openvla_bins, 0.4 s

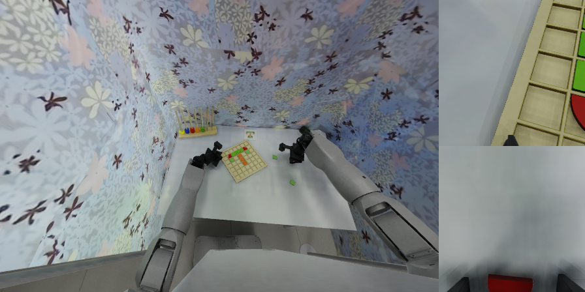R 445 79 909, 0 54 84, 34 -79 51, 49. L 9 46 922, 58 -22 78, 71 60 -37, 0. Base. Camera 824, 0 -53 -85

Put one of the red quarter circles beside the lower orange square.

128 125 129 131 129 127 46 128 128 128 128 128 128 0 128 128 128
